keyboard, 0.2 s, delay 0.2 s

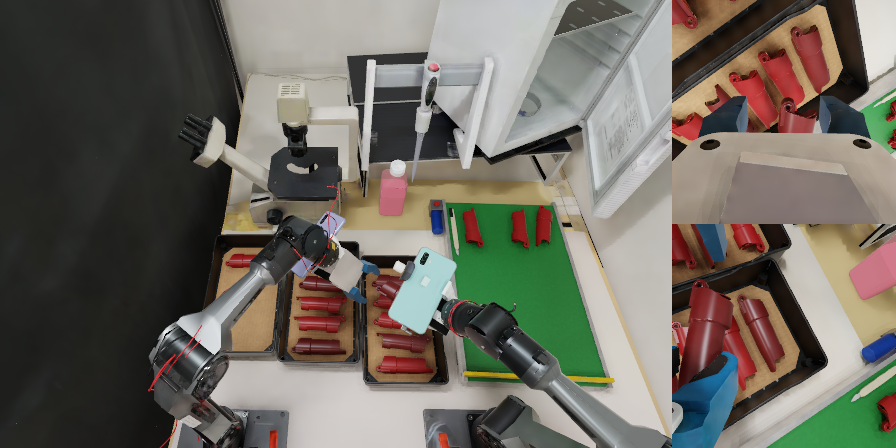R 160 865 363, -29 78 55, 51 -36 78, 32. L 57 850 400, 41 89 18, 44 -37 82, 53. Camera 1007, -2 83 56, 100 2 0

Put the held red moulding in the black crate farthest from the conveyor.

R> a2 s2 q1 x6 L> d1
